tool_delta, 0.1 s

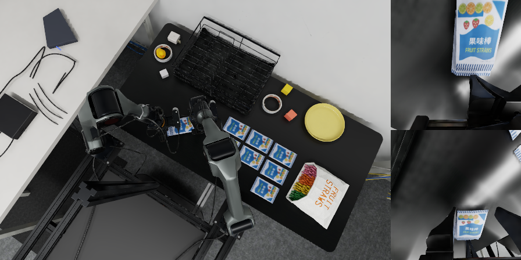R -5 1051 263, -6 100 -4, 16 -3 -99, 84. L -148 1063 236, 8 100 2, 16 0 -99, 0. Camera 1081, 0 98 21, 100 0 0

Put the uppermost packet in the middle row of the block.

R497499509503499499501 L502499502500500500500
